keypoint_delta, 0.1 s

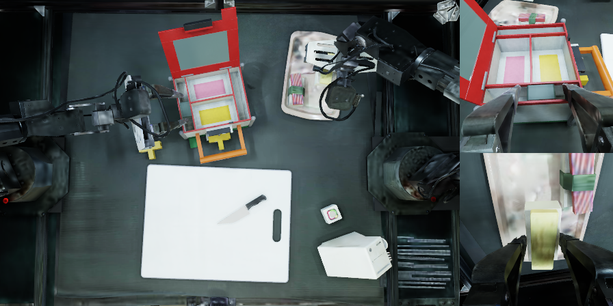R 245 771 253, -3 100 4, -99 -3 13, 36. L -90 742 148, 89 42 19, 21 0 -98, 47. Camera 856, 2 100 7, 100 -2 0

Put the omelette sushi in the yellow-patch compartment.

R482433479467502505494492525 L500500500501500496499500504
